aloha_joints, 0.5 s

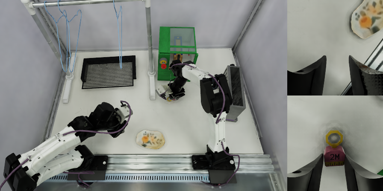R joints 20 122 90 -59 -19 -99, 371 -149 22, -14 32 -94, 88 47 3, 36. L joints -44 48 34 -36 7 8, 151 135 115, 35 -54 -76, -83 -56 1, 43. Camera -174 -13 980, 50 4 -87, 0 -100 -4
[-0.777, 0.836, 0.587, -0.633, 0.125, 0.148, 0.49, 0.345, 2.128, 1.567, -1.034, -0.339, -1.732, 0.41]

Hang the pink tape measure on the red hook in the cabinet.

[-0.795, 1.010, 0.663, -0.373, -0.032, -0.114, 0.50, 0.341, 1.910, 1.563, -1.063, -0.341, -1.551, 0.00]
